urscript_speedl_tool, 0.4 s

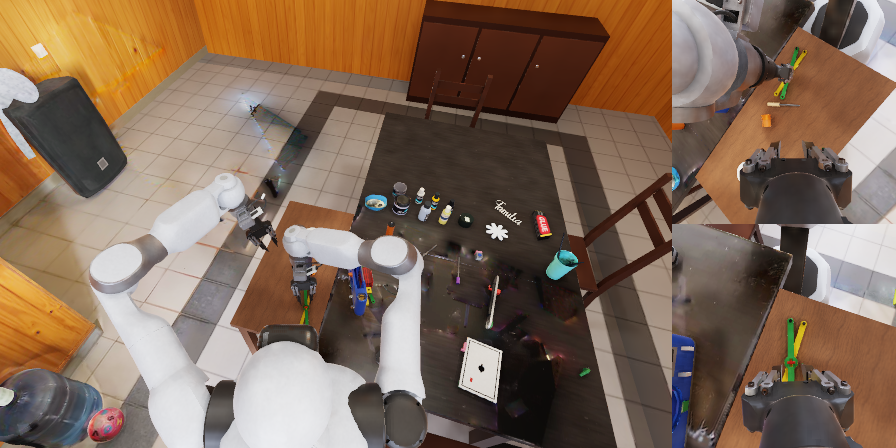R -88 1128 544, 3 97 -26, -99 1 -11, 31. L -207 969 680, 32 95 -2, -87 28 -40, 35. Camera 1162, 2 77 63, 100 -2 0

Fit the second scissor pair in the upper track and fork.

speedl(in_tool([0.001, 0.001, 0.019, 0.00, -0.01, 0.00]), a=5) # right
rq_move(164) # right
speedl(in_tool([0.000, 0.000, 0.000, 0.00, 0.00, 0.00]), a=5) # left
rq_move(152) # left
